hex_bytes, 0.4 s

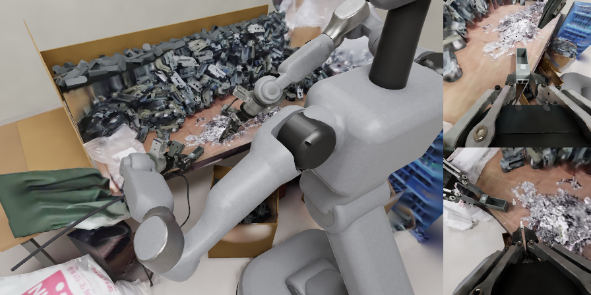R -3 801 836, -55 83 4, 18 6 98, 8. L -118 831 757, 46 57 68, 83 0 -56, 25. Camera 853, 0 71 70, 100 0 0

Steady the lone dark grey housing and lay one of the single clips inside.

8E3747876A01826501FA8800800800800800800CE2
